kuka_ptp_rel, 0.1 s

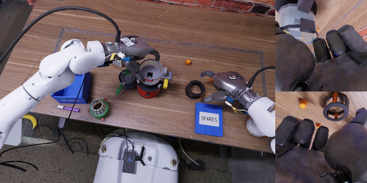R joints -61 -64 -12 -109 -25 6 20, 518 -229 94, 6 24 -97, -99 -7 -8, 92, tips -64 -112 232, -66 -220 232, -20 -138 138, 3 -141 131, 16 -149 122. L joints 28 46 39 -109 28 -4 -31, 525 22 172, -11 -23 -97, 94 -35 -3, 87, tips -82 123 214, -85 225 213, -36 150 119, -14 155 117, 2 161 108. Camera 187 0 810, 36 6 -93, 17 -99 0

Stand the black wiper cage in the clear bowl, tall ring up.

R: PTP_REL {A1 0.21, A2 0.80, A3 -0.26, A4 0.56, A5 0.33, A6 -0.74, A7 -0.03}
R: GRIP(95.0)
L: GRIP(43.3)
